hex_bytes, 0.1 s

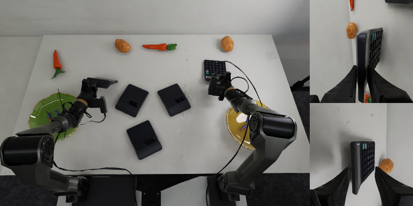R 321 796 479, -10 56 82, 6 -82 57, 44. L -275 745 425, 17 40 90, -6 92 -40, 16. Camera 857, 0 91 41, 100 0 0

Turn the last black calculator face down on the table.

7ED7FF85D80980280A8FF7FF7F37E47D6805803A18
